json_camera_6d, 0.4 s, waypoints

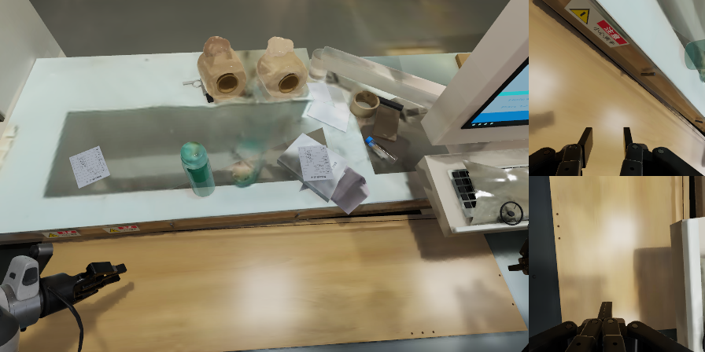R 565 205 640, -11 43 90, 0 -90 43, 0. L -366 242 711, 51 -1 86, 63 -68 -38, 36. Camera 893, 3 -51 -86
{"right": {"position": [0.565, 0.205, 0.640], "rotation": [-0.994, -0.045, -0.096, 0.000, -0.903, 0.430], "gripper": 0.000}, "left": {"position": [-0.366, 0.242, 0.711], "rotation": [-0.587, -0.737, 0.335, 0.630, -0.676, -0.382], "gripper": 0.036}}

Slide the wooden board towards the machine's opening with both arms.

{"right": {"position": [0.633, 0.232, 0.664], "rotation": [-0.995, -0.004, -0.104, -0.047, -0.878, 0.476], "gripper": 0.000}, "left": {"position": [-0.370, 0.248, 0.738], "rotation": [-0.619, -0.694, 0.368, 0.559, -0.718, -0.414], "gripper": 0.031}}
